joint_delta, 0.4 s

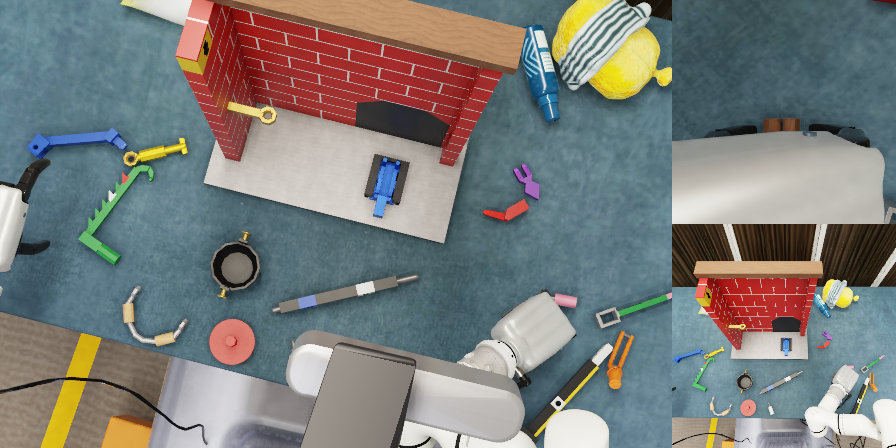R joints 46 -117 24 -86 -5 109 -45, 352 -260 9, 19 17 -97, 75 -66 3, 48, tips -13 66 130, -12 135 136, -17 90 80, -35 89 75, -54 94 72. L joints -7 -68 -5 -91 81 84 12, 349 419 177, 47 -42 -78, 87 9 48, 102, tips 20 37 128, 20 154 137, 24 86 78, 40 87 71, 58 93 65. Camera 195 -17 1360, 17 4 -98, 21 -98 0

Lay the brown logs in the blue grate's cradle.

R518503484508526497524452t500508499i500494499m500500500
